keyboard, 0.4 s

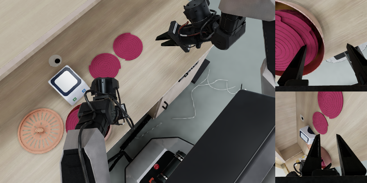R 84 715 421, -72 66 23, 63 75 -20, 27. L -92 799 170, -4 99 14, 96 0 28, 73. Camera 856, 0 95 31, 100 0 0

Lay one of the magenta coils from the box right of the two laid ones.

R> a27 f4 s38 q4 j2 x1 L> a1 r17 s2
